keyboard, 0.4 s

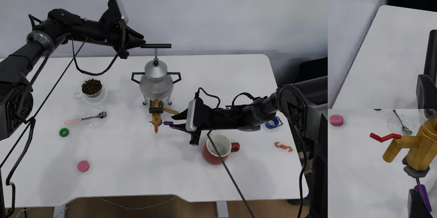R 41 701 348, -84 50 19, 14 -15 98, 22. L -64 538 529, 81 51 29, 33 1 -94, 9. Camera 850, 1 87 49, 100 -1 0

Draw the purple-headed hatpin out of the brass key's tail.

R> f3 s2 q1 L> a27 f18 s1 q8 j12
